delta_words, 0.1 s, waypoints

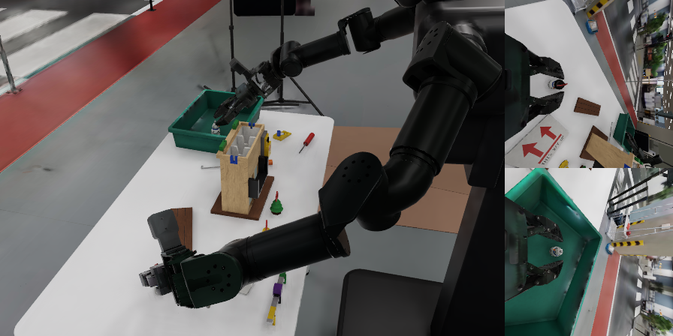R -128 774 1531, -75 64 -14, -18 0 98, 50. L -208 770 781, -38 62 69, 87 -1 49, 35. Camera 837, 0 54 84, 100 0 0

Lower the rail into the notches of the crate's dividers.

R right 4 up 4 ccw 1 open 1 L right 4 up 4 near 5 tipnear 1 open 1
